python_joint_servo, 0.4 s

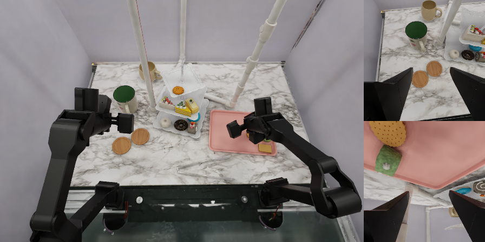R joints 11 73 40 -20 -7 168, 315 -221 97, 56 24 -79, -43 90 -3, 67. L joints -6 55 68 -65 0 0, 239 280 256, 60 -6 -79, -11 -99 0, 62. Camera -106 44 850, 49 -1 -87, -1 -100 0
right.servo_j([0.197, 1.278, 0.698, -0.350, -0.125, 2.927])
right.gripper.move(0.067)
left.servo_j([-0.098, 0.962, 1.182, -1.137, 0.005, 0.007])
left.gripper.move(0.062)

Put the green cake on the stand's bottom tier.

right.servo_j([-0.007, 1.264, 0.604, -0.154, -0.082, 3.052])
